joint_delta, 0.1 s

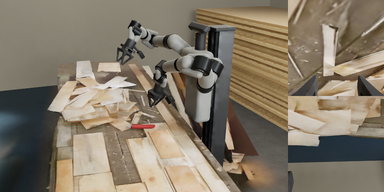R joints -38 73 3 -142 -11 -44 -91, 403 -156 310, 55 2 -84, 1 100 3, 89. L joints 49 146 101 -144 -25 -47 -31, 261 -6 85, 19 -28 -94, 85 52 2, 38. Camera 919 1637 781, -32 -88 -34, -94 34 0

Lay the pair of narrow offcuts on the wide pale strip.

L502513488492487520511499
